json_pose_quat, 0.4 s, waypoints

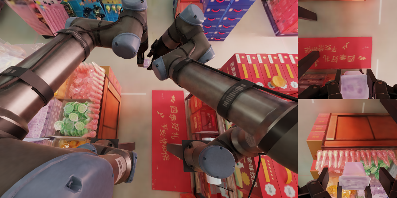R 470 11 444, -1 50 -86, -100 -1 0, 76. L 469 48 452, 0 0 -100, 100 0 0, 40. Camera 74 -6 1017, 32 2 -95, 2 -100 -2
{"right": {"position": [0.470, 0.011, 0.444], "rotation": [0.182, -0.685, 0.681, 0.186], "gripper": 0.076}, "left": {"position": [0.469, 0.048, 0.452], "rotation": [0.001, 0.706, 0.708, 0.002], "gripper": 0.040}}

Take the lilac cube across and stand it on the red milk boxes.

{"right": {"position": [0.469, 0.011, 0.443], "rotation": [0.181, -0.685, 0.681, 0.186], "gripper": 0.036}, "left": {"gripper": 0.025}}
